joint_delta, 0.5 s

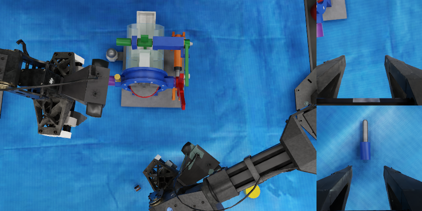R joints 28 40 -13 -9 86 161, -174 -76 36, 31 -25 -92, -64 -76 -1, 32. L joints -6 -14 30 -1 54 0, -39 132 192, -5 -33 -94, -99 10 2, 39. Camera -168 -2 809, 21 -2 -98, 1 -100 2

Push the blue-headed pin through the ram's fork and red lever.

R491508532499469503499 L500500500500500500501
